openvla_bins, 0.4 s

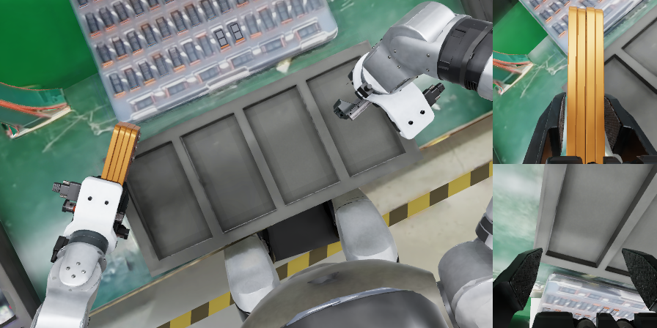R 176 -109 643, 5 4 100, -74 67 1, 82. L -200 29 634, 1 -65 76, 94 26 21, 32. Camera 741, -6 -4 -100

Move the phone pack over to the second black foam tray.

128 128 128 128 128 128 255 110 134 132 119 141 116 0
